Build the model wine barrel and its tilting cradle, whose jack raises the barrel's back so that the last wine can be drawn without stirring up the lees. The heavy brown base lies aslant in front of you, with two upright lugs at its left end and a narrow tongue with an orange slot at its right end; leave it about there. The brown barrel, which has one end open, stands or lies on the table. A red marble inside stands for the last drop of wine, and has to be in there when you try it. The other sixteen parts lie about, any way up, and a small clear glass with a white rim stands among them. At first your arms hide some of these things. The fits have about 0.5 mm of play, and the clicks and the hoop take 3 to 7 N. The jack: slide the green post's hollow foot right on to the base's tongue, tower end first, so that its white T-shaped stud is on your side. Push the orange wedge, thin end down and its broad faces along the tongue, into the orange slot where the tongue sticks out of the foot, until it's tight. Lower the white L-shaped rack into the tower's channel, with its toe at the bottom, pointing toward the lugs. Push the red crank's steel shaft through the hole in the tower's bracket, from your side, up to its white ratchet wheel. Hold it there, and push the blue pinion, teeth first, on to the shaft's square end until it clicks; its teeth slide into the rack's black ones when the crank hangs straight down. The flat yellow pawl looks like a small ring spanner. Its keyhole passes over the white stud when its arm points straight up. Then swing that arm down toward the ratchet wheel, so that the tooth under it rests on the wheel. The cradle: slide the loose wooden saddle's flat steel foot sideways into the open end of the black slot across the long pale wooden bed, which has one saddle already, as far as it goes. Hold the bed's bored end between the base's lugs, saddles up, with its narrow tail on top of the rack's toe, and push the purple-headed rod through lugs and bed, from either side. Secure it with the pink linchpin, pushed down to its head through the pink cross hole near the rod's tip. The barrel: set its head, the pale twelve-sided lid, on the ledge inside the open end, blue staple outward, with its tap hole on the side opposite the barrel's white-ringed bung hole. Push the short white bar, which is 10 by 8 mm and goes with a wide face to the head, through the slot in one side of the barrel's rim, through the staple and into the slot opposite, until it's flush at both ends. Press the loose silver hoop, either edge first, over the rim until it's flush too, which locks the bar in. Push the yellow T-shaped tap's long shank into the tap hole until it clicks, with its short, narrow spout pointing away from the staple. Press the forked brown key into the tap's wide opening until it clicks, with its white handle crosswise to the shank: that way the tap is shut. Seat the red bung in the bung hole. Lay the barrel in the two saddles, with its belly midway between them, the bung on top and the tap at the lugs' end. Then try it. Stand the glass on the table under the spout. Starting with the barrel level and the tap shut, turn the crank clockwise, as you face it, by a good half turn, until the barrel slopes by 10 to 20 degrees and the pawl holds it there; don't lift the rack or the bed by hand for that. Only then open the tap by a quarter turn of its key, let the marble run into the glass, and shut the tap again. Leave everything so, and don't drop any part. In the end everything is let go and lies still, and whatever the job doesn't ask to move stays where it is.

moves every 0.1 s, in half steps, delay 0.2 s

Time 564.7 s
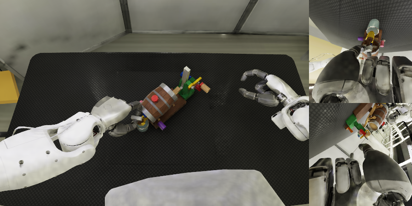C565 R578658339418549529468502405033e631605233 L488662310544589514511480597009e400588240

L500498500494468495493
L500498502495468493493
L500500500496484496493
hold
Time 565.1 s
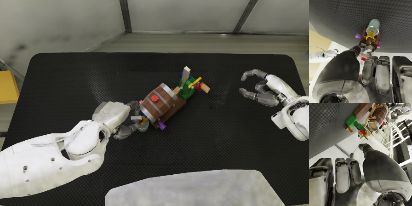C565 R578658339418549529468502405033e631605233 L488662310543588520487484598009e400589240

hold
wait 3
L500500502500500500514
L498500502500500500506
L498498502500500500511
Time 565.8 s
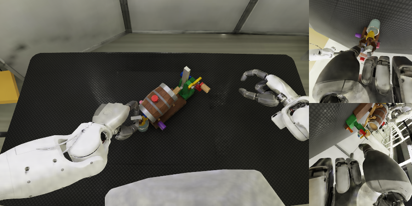C565 R578658339418549529468502405033e631605233 L488662310543588521483485597009e400590241

L496498500500500500507
L496496500
L494496499
L492490497
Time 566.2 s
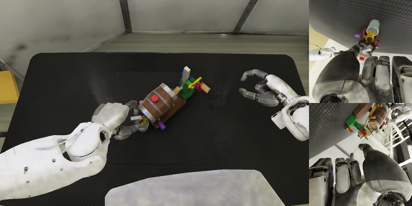C565 R578658339418549529468502405033e631605233 L487661310543588521483485597018e400590240

L490484495
L484472495500498500507
L479462492500498500507
L486476497
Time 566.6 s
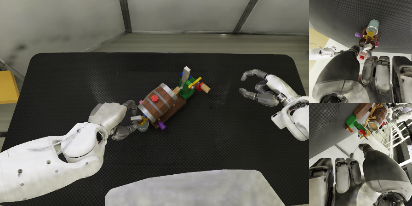C565 R578658339418549529468502405033e631605233 L485659309543588521483485597020e398589238

L496492502
hold
hold
L506496503504504500500e502498502
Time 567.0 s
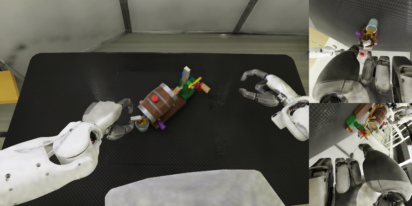C565 R578658339418549529468502405033e631605233 L483655308543588521482485597024e397587234

L517490510510514501500e505494512
L532482519520526502500e512488523
L546474522530538505500e519480536
L555472517535550509500e524470542
L555474511539560515500e530462545
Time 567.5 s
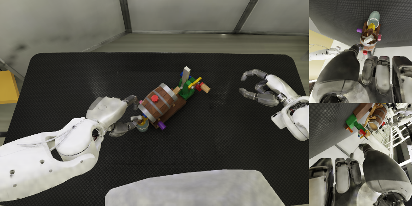C565 R578658339418549529468502405033e631605233 L488652311545586524497475597024e399585238

L546482500540568522500e536454545
L531492491540572530500e539444542
L511502487539574538500e541440536
L487510487534572543500e542438528
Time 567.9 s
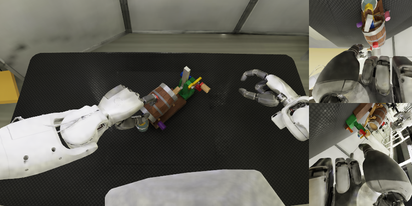C565 R578658339418549529468502405033e631605233 L498648312546584527537454581024e404578246

L463514489528566547500e540438522
L446514495524558546500e539442513
L440510501518548542500e533450509
L446506503513534533500e526462504
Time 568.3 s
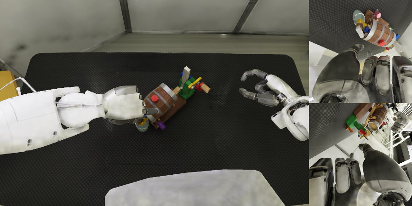C565 R578658339418549529468502405033e631605233 L494651309531591527587461530024e413564252

L465502505508518521500e514478501
L486500503503508506500e506492501
hold
hold
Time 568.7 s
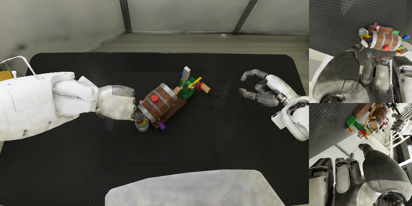C565 R578658339418549529468502405033e631605233 L485652309518594530597478509024e418557253

hold
hold
L502506502500500500523
L504514504500500500523
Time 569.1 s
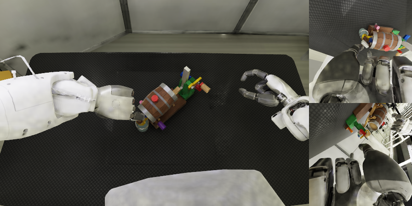C565 R578658339418549529468502405033e631605233 L484652309518594530597478508024e418557253

L504510502500500500513
L504510500
L504512502
L504512502
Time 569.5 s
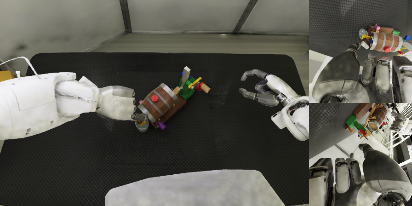C565 R578658339418549529468502405033e631605233 L485654310518594530597479508047e419558254

L504510502
L504510502
L502510502498498500500
L502506502
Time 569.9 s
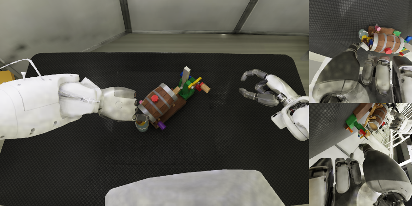C565 R578658339418549529468502405033e631605233 L485657310518594530597479508047e420559256

L502506502
L502508502
L502508500
L502508500
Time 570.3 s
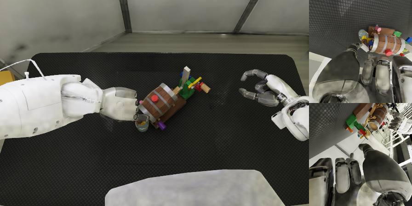C565 R578658339418549529468502405033e631605233 L486658311518594529597479509047e421560257

L502508502
L502504502
L502504500500502500495
L502506500500500500495
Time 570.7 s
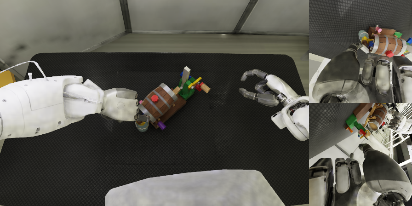C565 R578658339418549529468502405033e631605233 L486660311518594529597479509047e421561258

L502506500
L502504500500500500493
L502502498500500500493
L502502496500500500490
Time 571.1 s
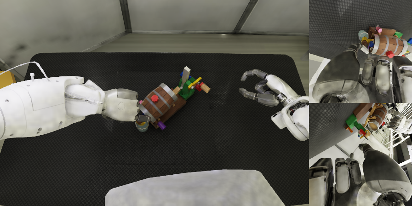C565 R578658339418549529468502405033e631605233 L486660311518594529597479509045e422561258

L502502496502500500493
L500502500502500500468
L498502500500500500471
L498500500498500500471
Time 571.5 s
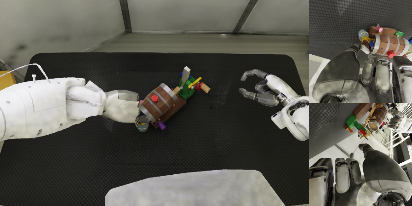C565 R578658339418549529468502405033e631605233 L487661310518594530597479508031e422562258

L498500500500500500471
hold
hold
hold
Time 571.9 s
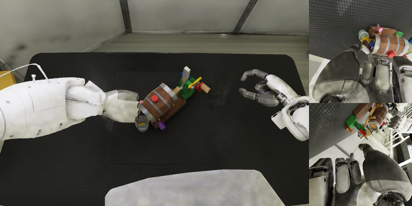C565 R578658339418549529468502405033e631605233 L487661311518594530597479508031e422562258

hold
L500500500496488500490
L500500500494476497490
L498500500494472495490
L498500500494470495490
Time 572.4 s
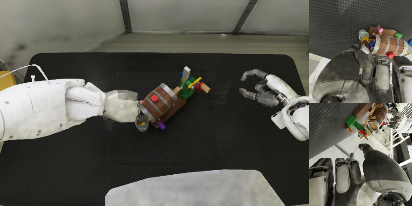C565 R578658339418549529468502405033e631605233 L487661310517594529597479514031e421561257

L500500500494470495490
L500498500494472495490
L498498500494472495490
L498498500496472498490
